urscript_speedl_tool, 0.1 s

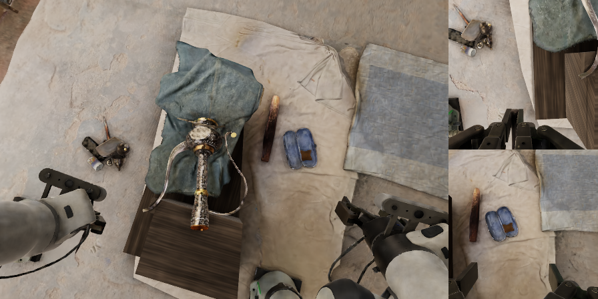R 332 653 -23, 14 89 44, 96 -2 -27, 87. L -320 665 -49, -1 100 0, 94 1 -33, 11. Camera 1045, 0 99 17, 100 0 0

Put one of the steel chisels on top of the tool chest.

speedl(in_tool([0.000, 0.000, 0.000, 0.00, 0.00, 0.00]), a=5) # right
rq_move(0) # right
speedl(in_tool([0.009, 0.288, -0.020, -0.01, 0.10, -0.13]), a=5) # left
rq_move(254) # left
